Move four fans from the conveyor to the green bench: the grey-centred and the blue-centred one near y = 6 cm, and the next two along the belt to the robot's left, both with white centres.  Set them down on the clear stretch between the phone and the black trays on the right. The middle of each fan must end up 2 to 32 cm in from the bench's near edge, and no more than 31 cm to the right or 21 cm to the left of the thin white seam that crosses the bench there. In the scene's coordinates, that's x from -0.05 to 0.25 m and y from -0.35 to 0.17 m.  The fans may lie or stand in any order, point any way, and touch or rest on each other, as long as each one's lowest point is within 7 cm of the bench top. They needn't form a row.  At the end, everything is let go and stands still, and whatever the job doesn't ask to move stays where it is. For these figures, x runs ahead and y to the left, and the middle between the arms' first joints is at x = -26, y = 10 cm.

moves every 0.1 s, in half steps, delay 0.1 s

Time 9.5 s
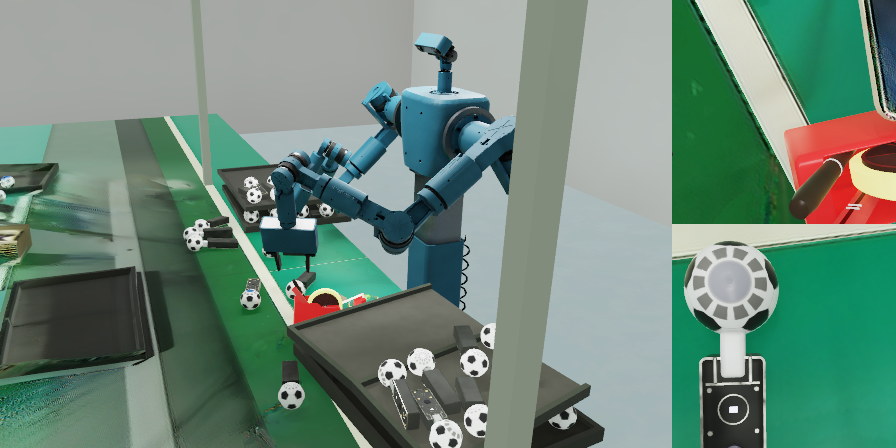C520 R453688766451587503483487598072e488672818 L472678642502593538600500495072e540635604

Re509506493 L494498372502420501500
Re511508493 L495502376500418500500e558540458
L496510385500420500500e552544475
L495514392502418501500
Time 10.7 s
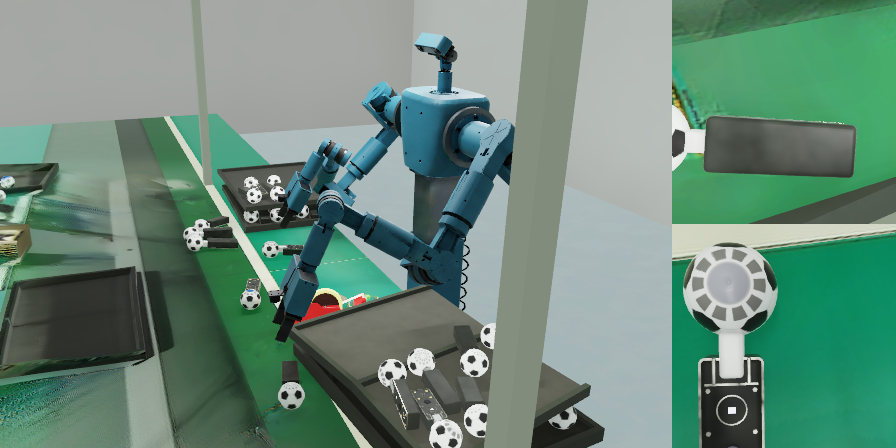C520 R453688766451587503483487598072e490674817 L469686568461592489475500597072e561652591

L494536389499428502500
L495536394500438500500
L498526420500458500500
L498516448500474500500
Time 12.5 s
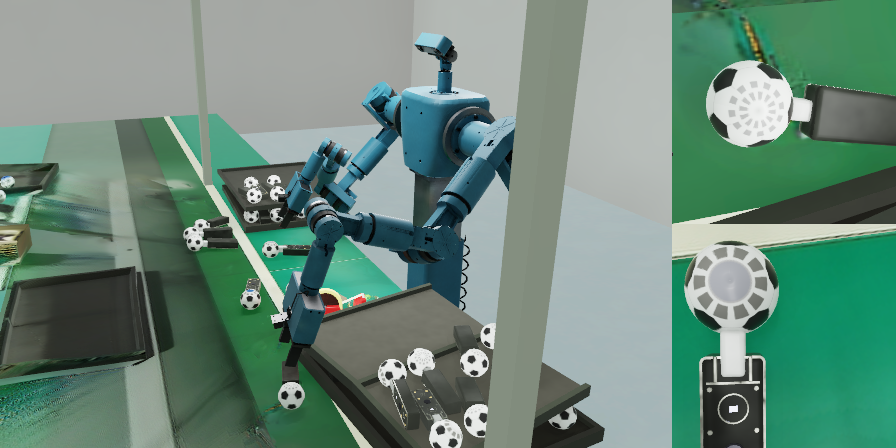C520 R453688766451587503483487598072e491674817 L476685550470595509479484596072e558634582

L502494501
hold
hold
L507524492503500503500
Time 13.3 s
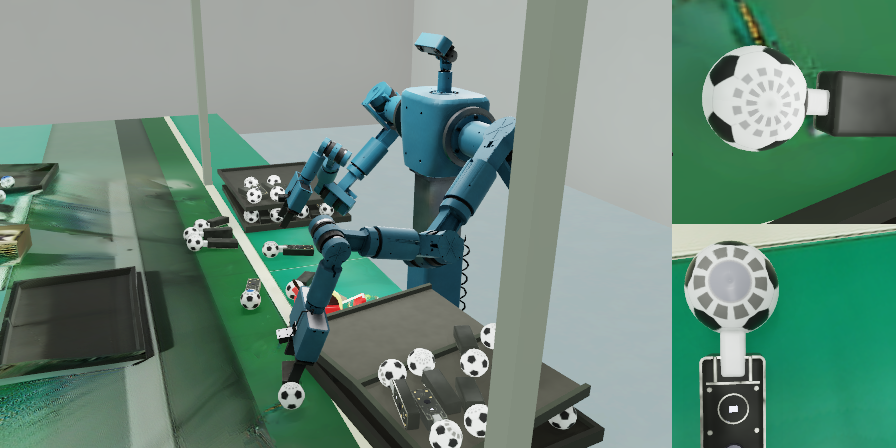C520 R453688766451587503483487598072e491674817 L478696547467593514483479596072e561637581

L498570499
L492548505
L489534507
L492518504501500498460
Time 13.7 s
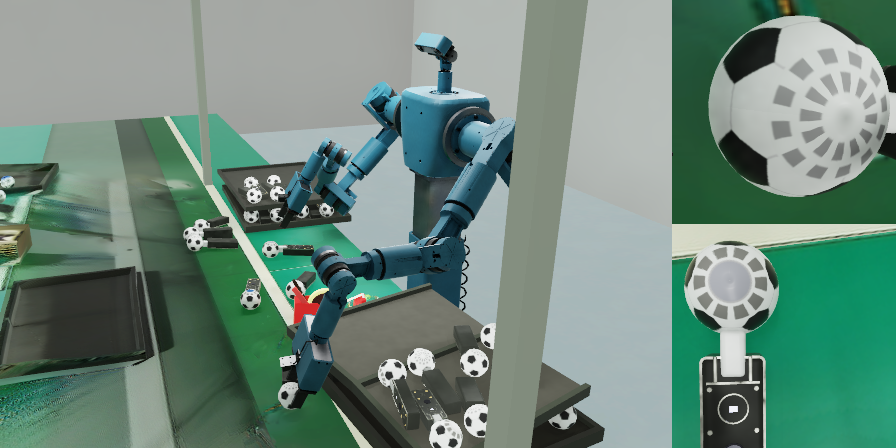C520 R453688766451587503483487598072e491674817 L478709546465593515482478596072e563641583

L497504501501500498460
L500498500500500500460
L500500500499500502460
L498498499499500502460
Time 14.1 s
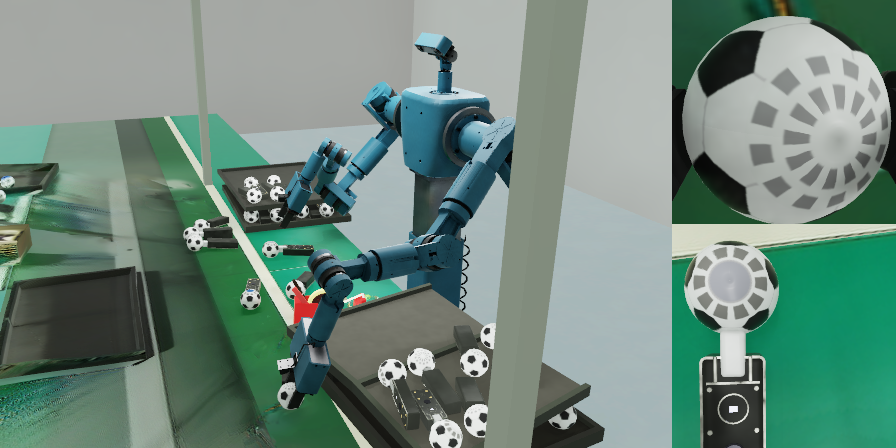C520 R453688766451587503483487598072e491674817 L477710547466593515482478596057e561640583

L500500500500500500460
L489478496498500506490
L476454491496500511490
L476426491497500509490
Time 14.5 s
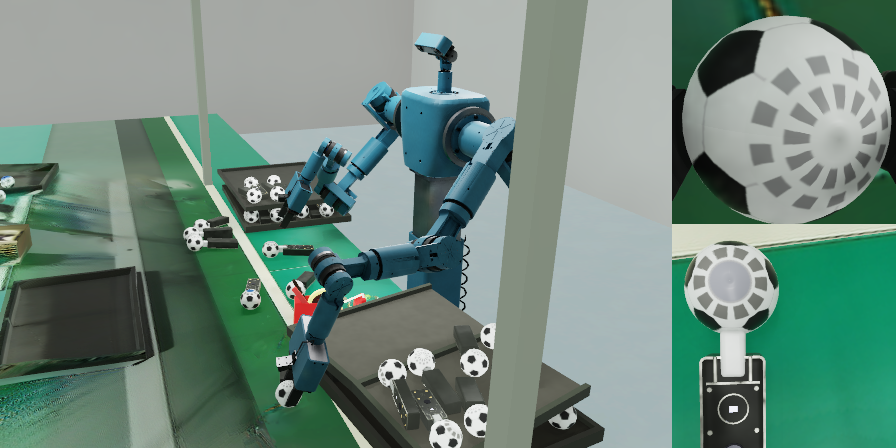C520 R453688766451587503483487598072e491674817 L475708547463592514483478596057e561640583

L481404493498500506490
L489404496
L495414496
L499452497
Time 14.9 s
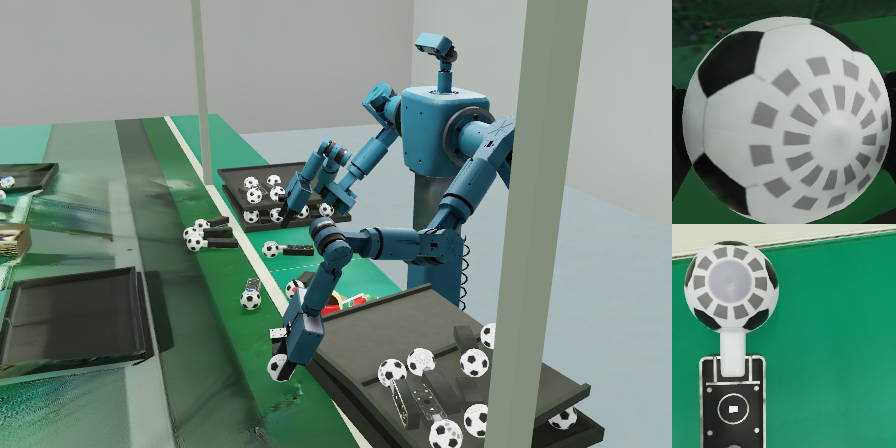C520 R453688766451587503483487598072e491674817 L472690545460591513484479596057e561636581

L498486499
hold
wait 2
L500482500
L499462502
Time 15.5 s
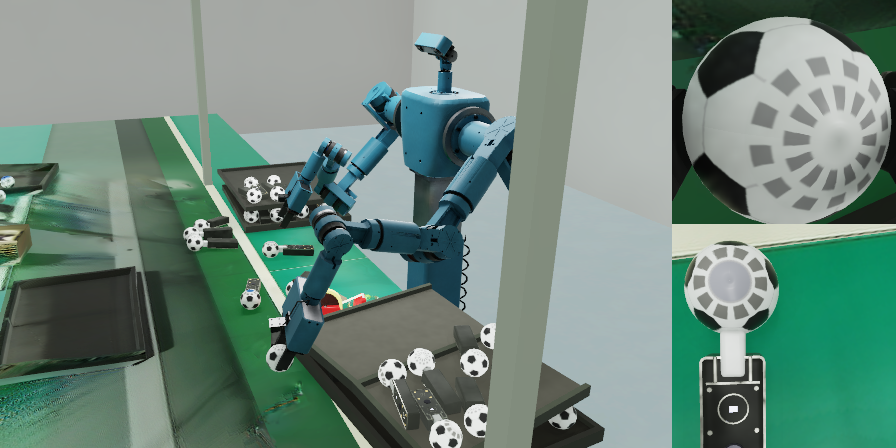C520 R453688766451587503483487598072e491674817 L472685545460591513484479596057e560633580

L496456533500502500490
L493458564
L494464592500506500490
L491466610500508500490
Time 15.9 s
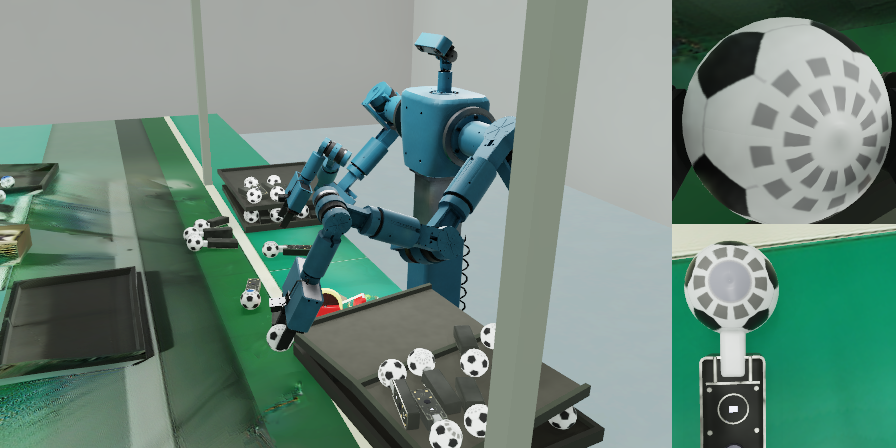C520 R453688766451587503483487598072e491674817 L472676554460591514485479597057e560635582

L489468622500508500490
L491468629500510500490
L489472633501512498490
L489472633501512498490
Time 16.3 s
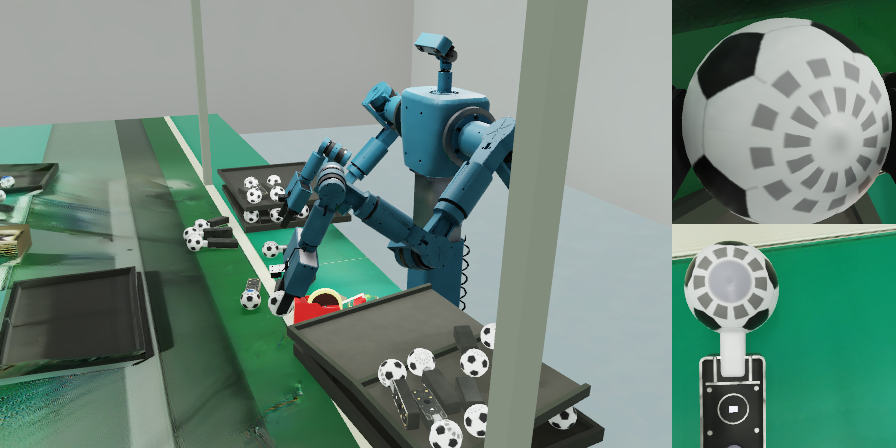C520 R453688766451587503483487598072e491674817 L470669580462591517491478597057e556643589

L489476634500510500490
L488484636500512500490
L490494637500512500490
L490498637500512500490e460522579
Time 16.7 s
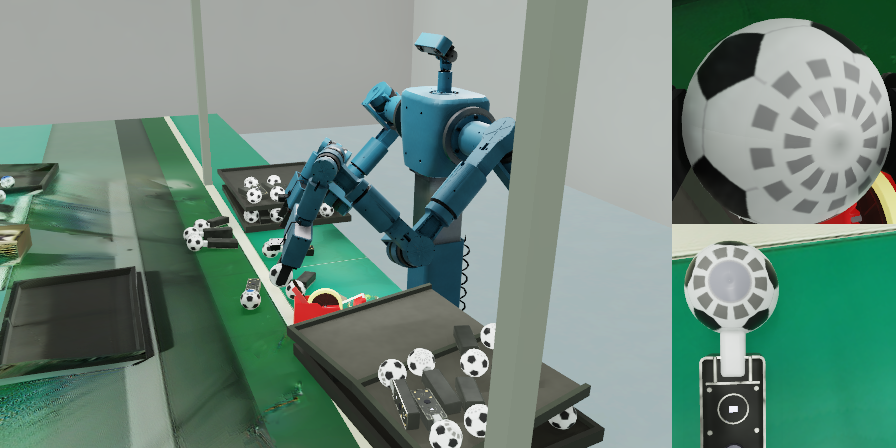C520 R453688766451587503483487598072e491674817 L468664609464591519498478598057e548647601

L492508638501514498490e462522584
L489512639501512498490
L490522637501512498490
L492528636501514498490
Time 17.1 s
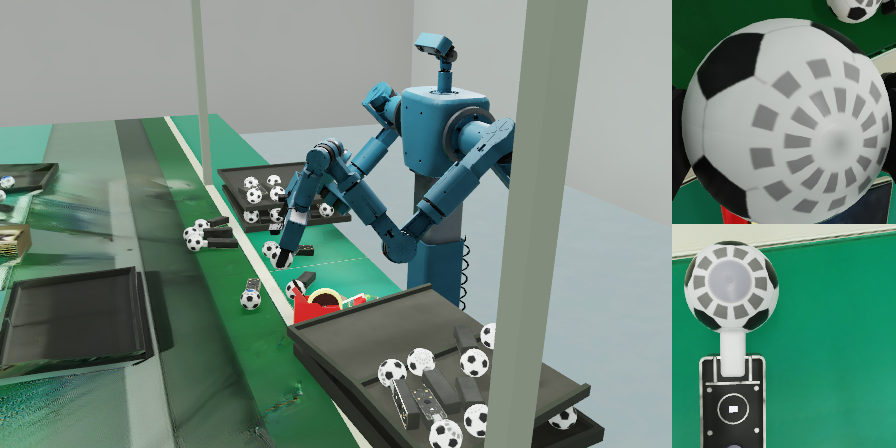C520 R453688766451587503483487598072e491674817 L465667638468592522506479597057e541651617

L494536632501512498490
L492542631501512498490
L493550629501512498490
L493554628501510498490e497514544
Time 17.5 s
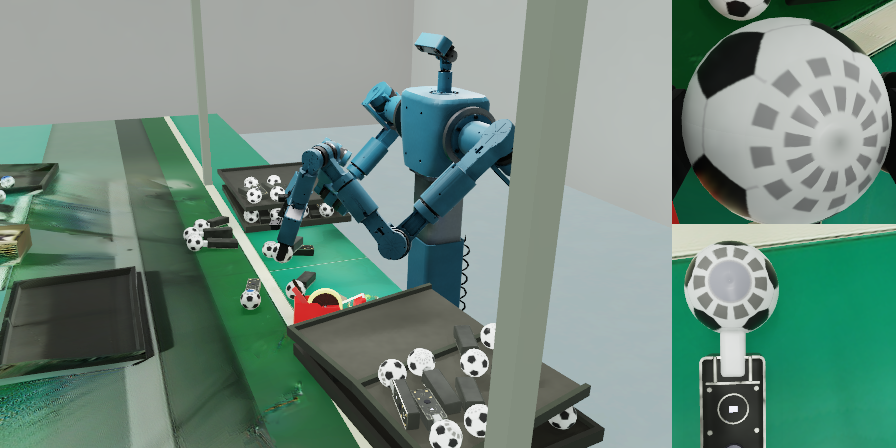C520 R453688766451587503483487598072e491674817 L463675665471592525514478597057e538655632

L494558626501510498490e498508535
L494560619498510499490
L496562620501510498490
L497564618501508498490e495500543
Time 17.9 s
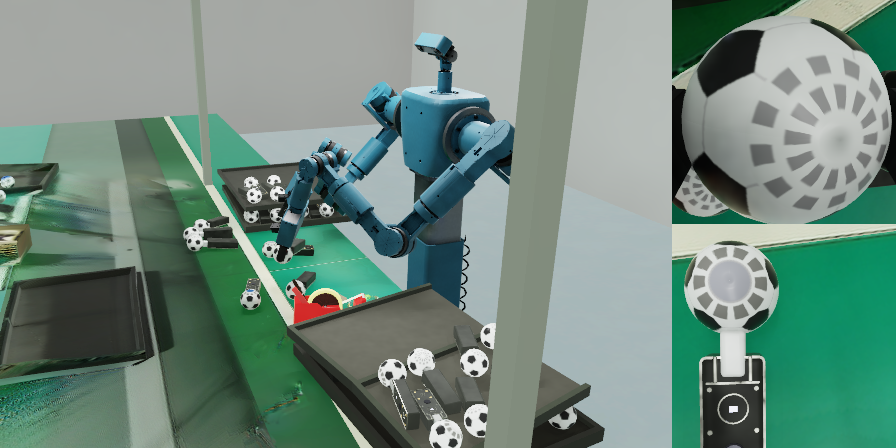C520 R453688766451587503483487598072e491674817 L461687692473592527521478595057e537658643

L496564603501506498490e493494530
L497562584
L498558557
L502556535
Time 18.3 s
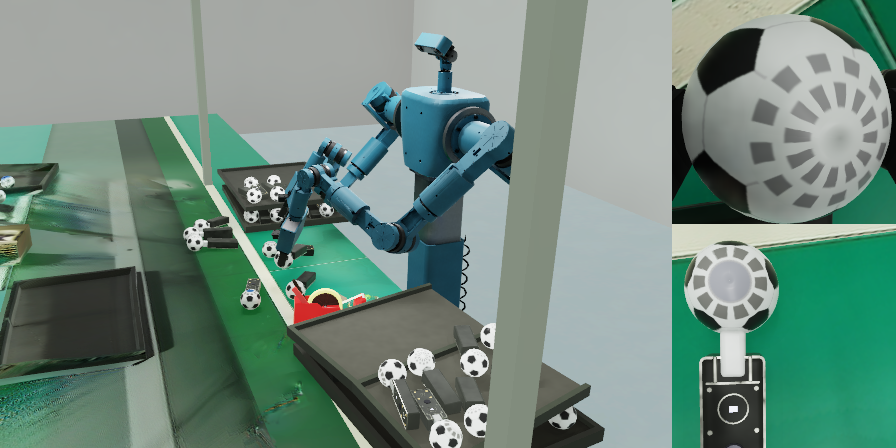C520 R453688766451587503483487598072e491674817 L460700712475593528524478594057e537658651

L501546515e506508496
L502536505e502504488
L501518498499502502516
L500506500500502500516
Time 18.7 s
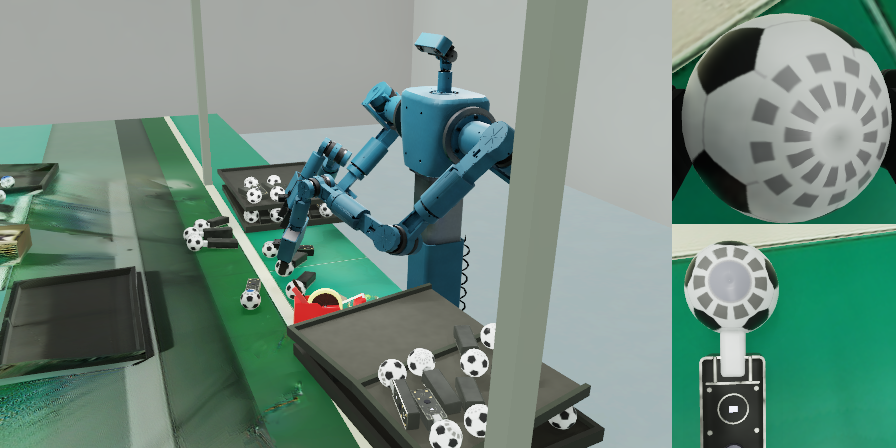C520 R453688766451587503483487598072e491674817 L460709715475593528524478594058e538660653

L500502500500500500512
hold
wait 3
L500476500
L500452500
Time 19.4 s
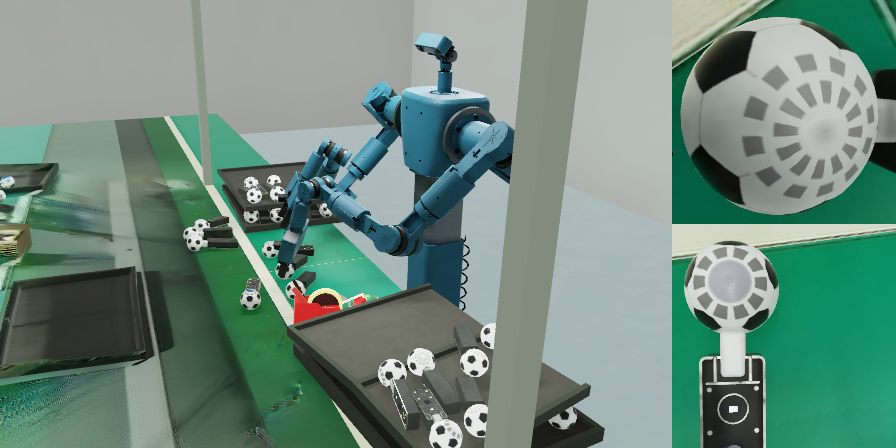C520 R453688766451587503483487598072e491674817 L460709715475593528525478594072e538659652

L494438493497508501500
L490434486496514500500
L474444461486538503500
L461456439479560505500
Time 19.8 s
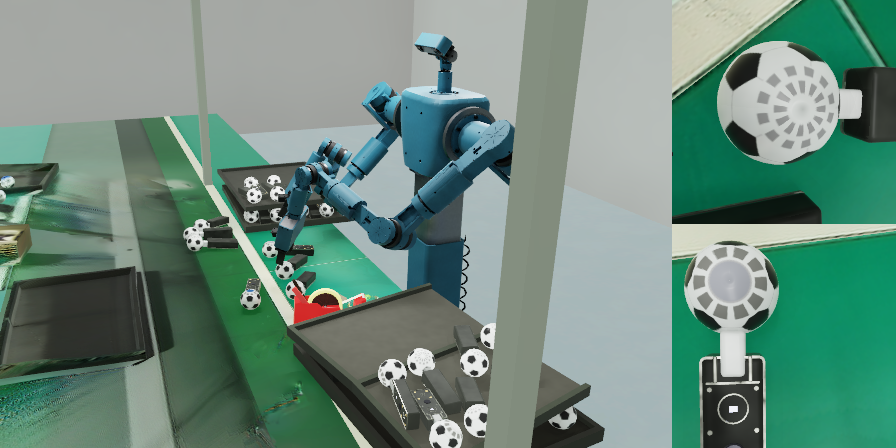C520 R453688766451587503483487598072e491674817 L459697712478594528535481592072e533652650

L456466428476564508500
L459474432477566511500
L459480432477568515500
L458482429480568518500
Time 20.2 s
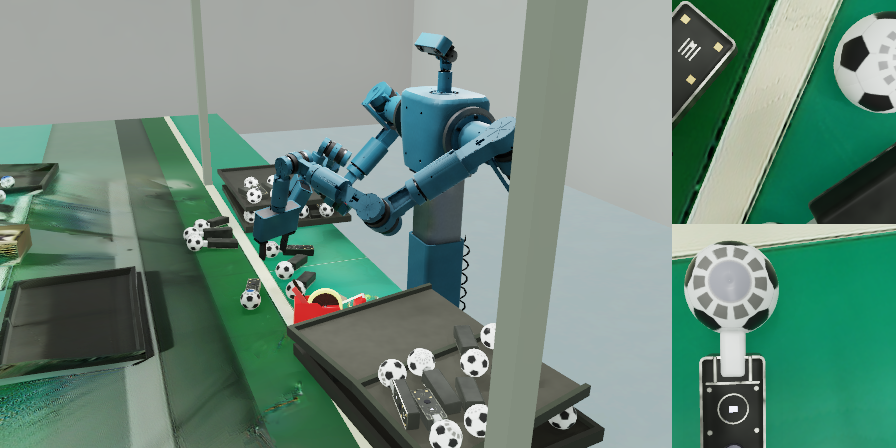C520 R453688766451587503483487598072e491674817 L451691699484596521577499564072e525636645

L458484429483564517500
L458486429487560519500
L468488443493542514500e502494477
L476492455495524509500e502502488
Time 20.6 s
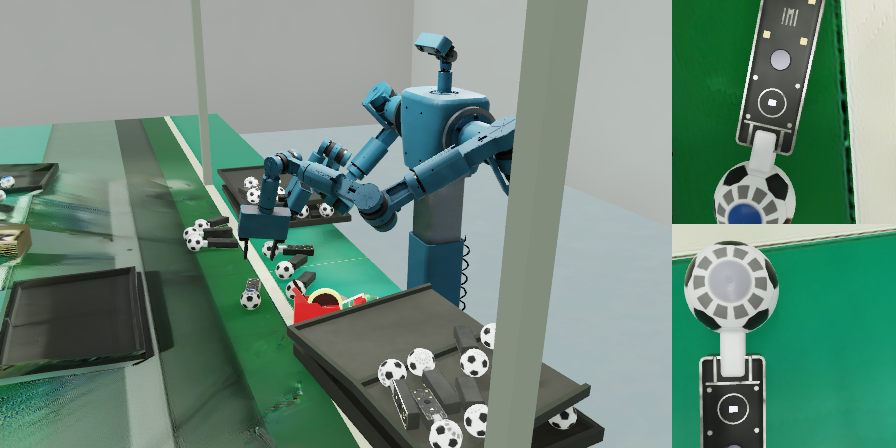C520 R453688766451587503483487598072e491674817 L442688684480596518596516522072e524628638

L488496481498510506500
L498500495
hold
hold
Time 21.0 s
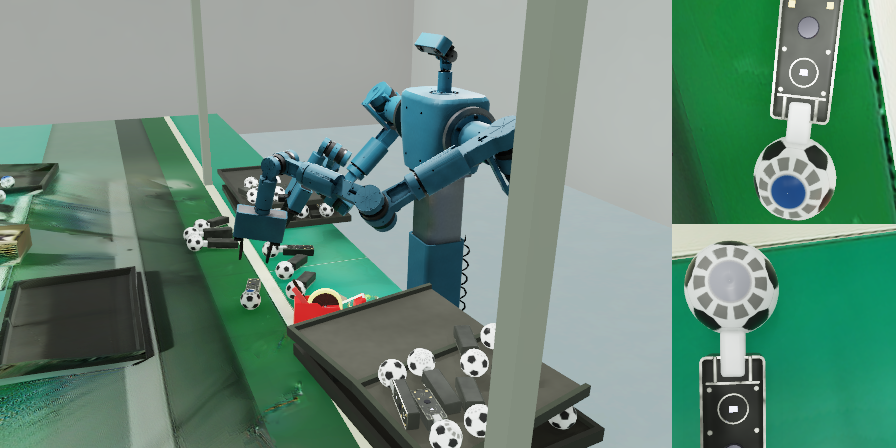C520 R453688766451587503483487598072e491674817 L440687681478596518597520513072e524629637

hold
L497524501501500498500
L492548504503500499500
L492578505505500498500
L491598507505502498500
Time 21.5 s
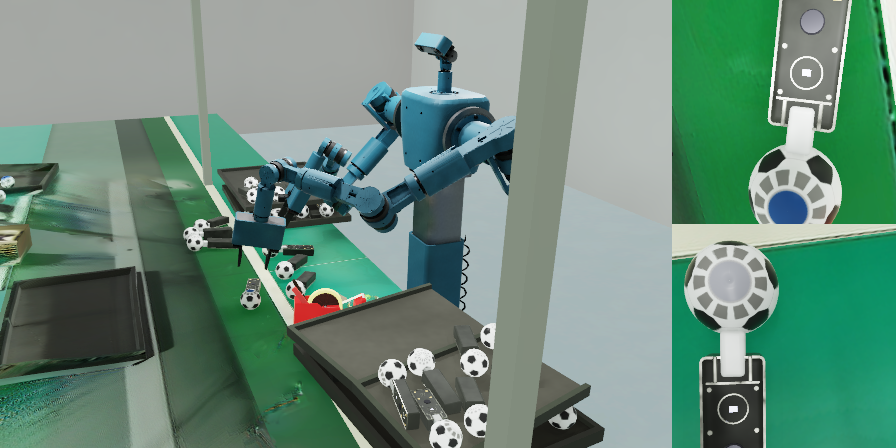C520 R453688766451587503483487598072e491674817 L439694680478596519597519514072e524631638

L496588505
L501568503
L501550503
L502538501
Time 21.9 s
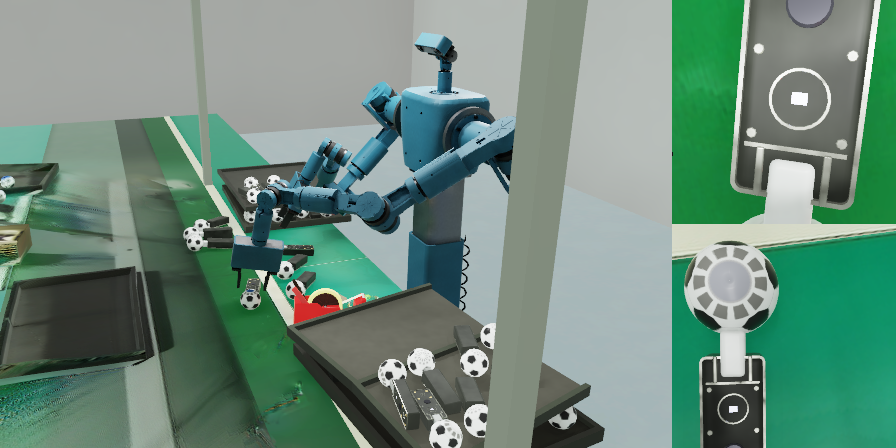C520 R453688766451587503483487598072e491674817 L438711681479596521597518514072e525635643

L502518501501500498460
L502506501501500498460
L499500502500500500460
L500500500499500502460
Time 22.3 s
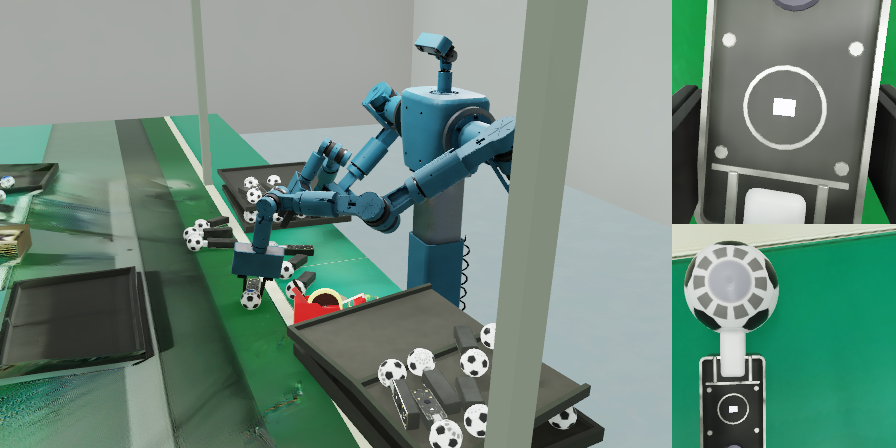C520 R453688766451587503483487598072e491674817 L438715681480596521598517514043e525635645

L500500500500500500460
L500500500500500500460
L499498502500500500460
L500474500
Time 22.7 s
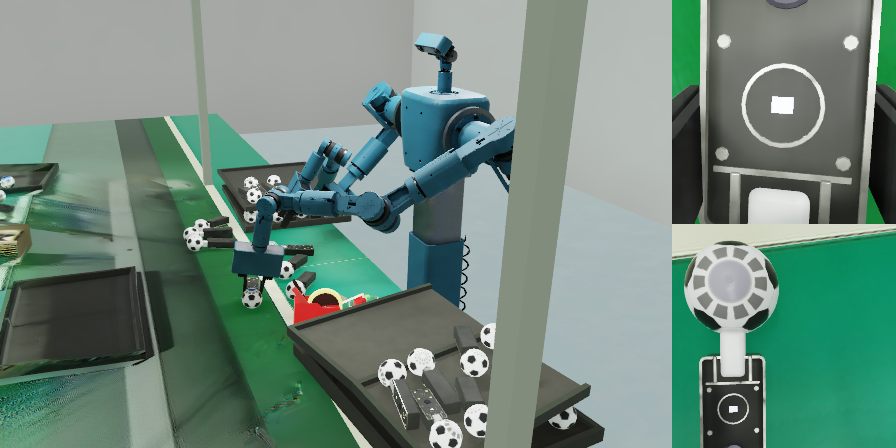C520 R453688766451587503483487598072e491674817 L438714682480596521598517514042e525635645

L500448500
L498430499
L498422499
L496452499
